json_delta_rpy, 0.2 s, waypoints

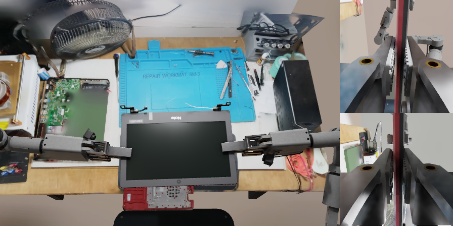R 278 -132 243, -8 100 -1, 0 1 100, 8. L 264 130 244, -9 -100 -1, 0 -1 100, 7. Camera 15 18 1130, 38 0 -93, 0 -100 0

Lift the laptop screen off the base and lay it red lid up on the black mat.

{"right": {"position": {"x": 0.0, "y": 0.0, "z": 1.0}, "rotation": {"roll": 0.0, "pitch": 2.0, "yaw": 0.0}, "grip": 0.00}, "left": {"rotation": {"roll": 0.1, "pitch": 2.3, "yaw": 0.0}, "grip": 0.00}}
